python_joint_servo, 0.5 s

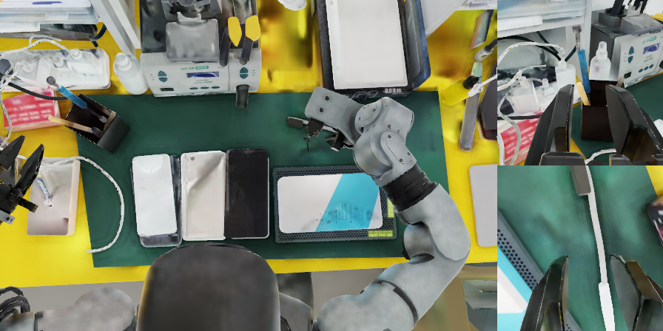R joints -57 -54 39 -1 2 59 71, 298 -176 53, 11 23 -97, 90 -44 -1, 30. L joints -58 118 -118 -14 -102 -66 -38, 233 288 179, 90 -41 -18, -42 -91 -2, 25. Camera 134 -5 854, 12 -3 -99, 3 -100 3
right.servo_j([-0.998, -0.945, 0.675, -0.023, 0.043, 1.026, 1.236])
right.gripper.move(0.030)
left.servo_j([-1.004, 2.066, -2.062, -0.243, -1.780, -1.144, -0.655])
left.gripper.move(0.025)

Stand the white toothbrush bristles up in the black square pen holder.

right.servo_j([-1.137, -0.860, 0.825, 0.102, -0.036, 0.996, 1.287])
left.servo_j([-0.996, 2.095, -2.101, -0.246, -1.786, -1.199, -0.676])
left.gripper.move(0.026)
